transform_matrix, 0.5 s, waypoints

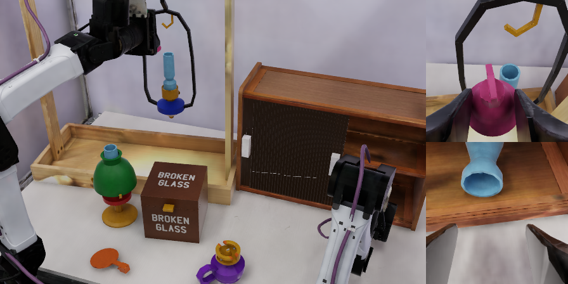R 453 -386 49, 98 -17 -14, -18 -98 -3, 62. L 456 184 440, 99 3 -13, 3 -100 2, 36. Camera -545 -301 884, 79 26 -55, 31 -95 0
right matrix: 0.133 -0.175 0.975 0.453 -0.057 -0.984 -0.169 -0.386 0.989 -0.033 -0.141 0.049; gripper: 0.062
left matrix: 0.131 0.030 0.991 0.456 0.024 -0.999 0.027 0.184 0.991 0.020 -0.132 0.440; gripper: 0.036

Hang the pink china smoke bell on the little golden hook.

right matrix: 0.134 -0.175 0.975 0.453 -0.058 -0.984 -0.168 -0.386 0.989 -0.034 -0.142 0.049
left matrix: 0.142 -0.005 0.990 0.486 -0.012 -1.000 -0.004 0.180 0.990 -0.012 -0.142 0.432; gripper: 0.025
